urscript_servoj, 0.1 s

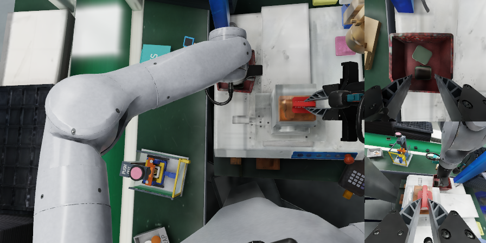R joints 61 -52 -131 -141 51 -30 -12, 203 -207 211, 32 55 -77, 93 -35 13, 12. L joints 16 -94 31 -67 -152 24 48, 359 -101 17, 7 -6 -100, -33 -94 3, 48. Camera 136 -40 829, 20 15 -97, -31 -93 -21
servoj([1.0611, -0.9070, -2.2827, -2.4638, 0.8833, -0.5269, -0.2169]) # right
rq_move(219) # right
servoj([0.2809, -1.6362, 0.5484, -1.1695, -2.6447, 0.4185, 0.8338]) # left
rq_move(106) # left

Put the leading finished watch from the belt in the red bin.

servoj([1.0299, -0.8733, -2.2562, -2.4540, 0.8784, -0.5056, -0.2315]) # right
rq_move(255) # right
servoj([0.1788, -1.5553, 0.5187, -1.3085, -2.6823, 0.4431, 0.8761]) # left
rq_move(110) # left
